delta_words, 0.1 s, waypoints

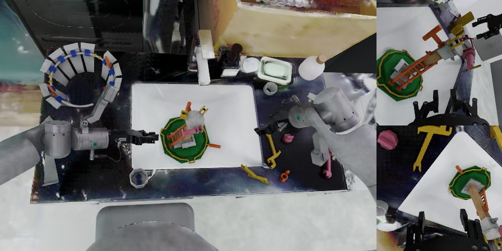R 348 761 264, -18 97 17, -74 -2 -68, 59. L 12 817 228, 92 35 17, 38 -80 -47, 20. Camera 881, 14 94 31, 99 -15 0

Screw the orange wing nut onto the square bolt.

R right 61 down 20 near 70 tipnear 1 ccw 3 close 1 L right 0 open 1
